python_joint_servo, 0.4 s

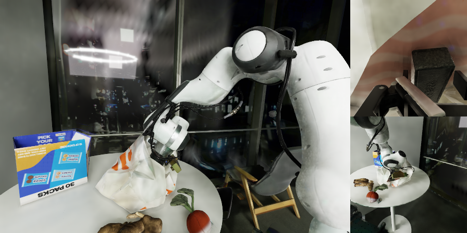R joints -15 25 21 -122 48 154 -93, 613 113 33, 22 49 -85, -82 57 11, 66. Camera 1 459 452, 75 -65 -15, -65 -76 5
arm.servo_j([-0.269, 0.441, 0.373, -2.123, 0.836, 2.679, -1.621])
arm.gripper.move(0.066)

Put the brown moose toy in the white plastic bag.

arm.servo_j([-0.301, 0.410, 0.398, -2.141, 0.859, 2.701, -1.750])
